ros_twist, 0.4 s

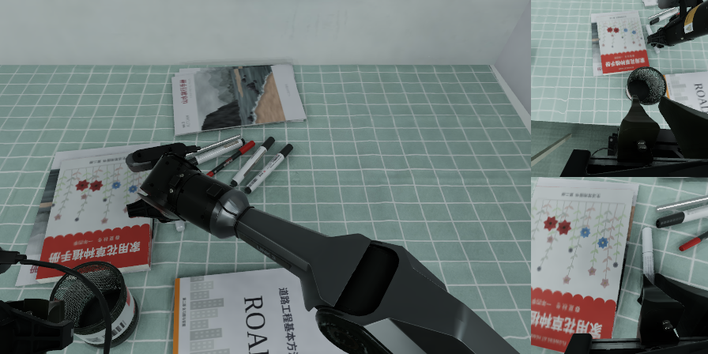R 399 181 16, 46 20 -87, 30 -95 -7, 13. L 164 274 157, 56 -2 -83, -2 -100 1, 36. Camera 18 29 568, 63 -1 -78, -1 -100 0

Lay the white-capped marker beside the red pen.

right_twist: {linear: {x: -0.032, y: -0.033, z: 0.073}, angular: {x: -0.02, y: 0.00, z: 0.00}}
right_gripper: {position: 0.000}
left_twist: {linear: {x: 0.000, y: 0.000, z: 0.000}, angular: {x: 0.00, y: 0.00, z: 0.00}}
left_gripper: {position: 0.036}
